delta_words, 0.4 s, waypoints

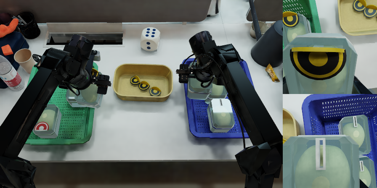R 199 678 462, 8 92 38, 99 -4 -11, 78. L -173 659 419, 5 94 33, 99 0 -17, 78. Camera 872, 0 86 51, 100 0 0

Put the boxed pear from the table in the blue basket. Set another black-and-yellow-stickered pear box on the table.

R right 80 down 33 away 54 ccw 7 tipleft 2 close 15 L right 101 down 55 near 37 tipnear 6 cw 2 tipleft 1 close 14
